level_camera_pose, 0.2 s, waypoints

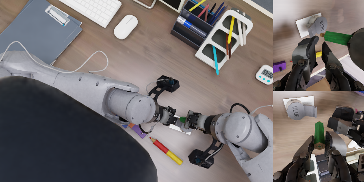R 173 819 47, -37 92 15, -87 -40 28, 19. L 126 851 57, 60 80 -9, 71 -58 -40, 5. Camera 967, 0 98 18, 100 0 0
R543705262463592515413460528019 L532713264560580491571442460005

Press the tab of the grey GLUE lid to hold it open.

R548707259464592515412461529000 L537717263548587493582452469004
